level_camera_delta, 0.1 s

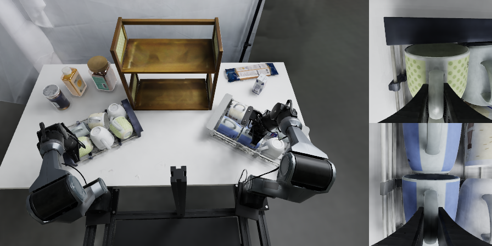R 289 790 404, -15 97 20, 49 -10 86, 12. L -442 795 341, -17 95 25, -47 -30 83, 12. Camera 900, 0 87 49, 100 0 0

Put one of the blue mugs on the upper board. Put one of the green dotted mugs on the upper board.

R500483502500501498488 L500481500503502498488
